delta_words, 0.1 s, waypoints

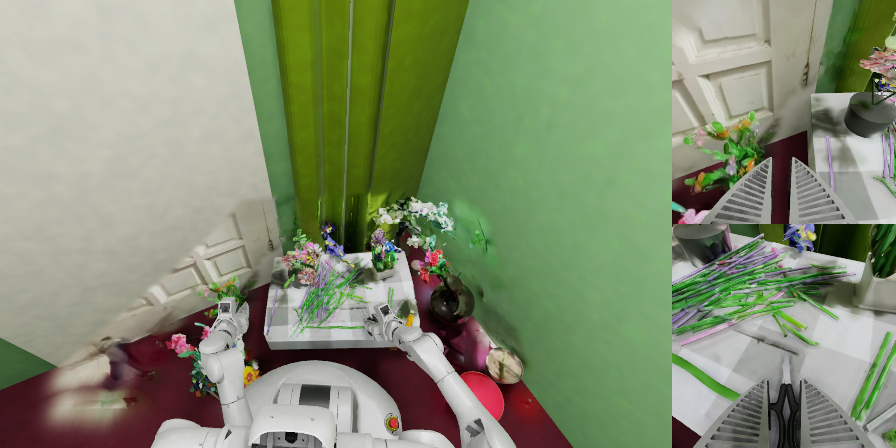R 142 1329 574, -30 78 55, 88 0 47, 32. L -334 1212 572, -3 67 74, 100 0 3, 17. Camera 1353, 1 79 62, 100 -1 0

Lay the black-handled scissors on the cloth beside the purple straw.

R down 4 away 2 tipaway 0 close 1 L up 1 tipaway 0 open 1
